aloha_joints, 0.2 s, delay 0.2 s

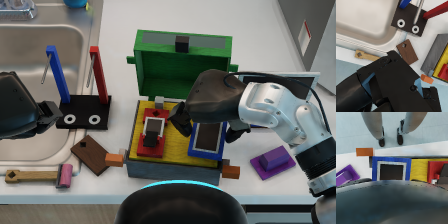R joints -55 -37 30 14 -25 -35 40, 322 -40 100, -17 5 -98, 10 99 3, 55, tips -43 50 122, -43 113 117, -61 44 48. L joints -44 95 -44 14 23 -52 18, 295 232 149, 16 -13 -98, 33 -93 17, 0, tips 35 86 117, 35 91 113, 60 45 48. Camera -114 -2 757, 59 3 -81, 4 -100 -2
[-0.765, 1.654, -0.763, 0.237, 0.401, -0.906, 0.307, 0.00, 0.035, 0.086, 0.117, 0.035, 0.091, 0.113, 0.060, 0.045, 0.048, -0.958, -0.642, 0.520, 0.253, -0.441, -0.617, 0.700, 0.57, -0.043, 0.050, 0.122, -0.043, 0.113, 0.117, -0.061, 0.044, 0.048]

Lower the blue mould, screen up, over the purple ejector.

[-0.765, 1.654, -0.763, 0.237, 0.401, -0.906, 0.307, 0.00, 0.035, 0.087, 0.117, 0.035, 0.091, 0.113, 0.060, 0.045, 0.048, -0.805, -0.766, 0.409, -0.011, -0.500, -0.248, 0.756, 0.43, -0.043, 0.050, 0.122, -0.043, 0.114, 0.117, -0.061, 0.044, 0.048]
